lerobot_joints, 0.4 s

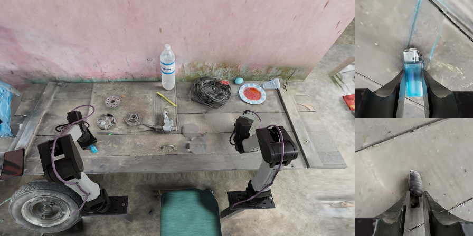R joints 6 104 29 48 30 13, 395 -379 20, 81 -42 -40, -45 -89 3, 17. L joints 20 98 55 -28 -5 -15, 300 457 16, 27 20 -94, 59 -81 0, 21. Camera -160 27 977, 54 -3 -84, -4 -100 1
{"right_j1.pos": 5.7, "right_j2.pos": 104.2, "right_j3.pos": 28.9, "right_j4.pos": 47.8, "right_j5.pos": 29.6, "right_j6.pos": 13.0, "right_grip.pos": 19, "left_j1.pos": 20.2, "left_j2.pos": 97.9, "left_j3.pos": 54.8, "left_j4.pos": -28.1, "left_j5.pos": -5.5, "left_j6.pos": -15.2, "left_grip.pos": 25}

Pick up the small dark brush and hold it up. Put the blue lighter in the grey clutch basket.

{"right_j1.pos": 1.2, "right_j2.pos": 81.4, "right_j3.pos": 33.3, "right_j4.pos": 24.7, "right_j5.pos": 11.5, "right_j6.pos": 3.9, "right_grip.pos": 0, "left_j1.pos": 17.2, "left_j2.pos": 96.5, "left_j3.pos": 71.7, "left_j4.pos": -46.9, "left_j5.pos": -6.4, "left_j6.pos": -18.0, "left_grip.pos": 0}
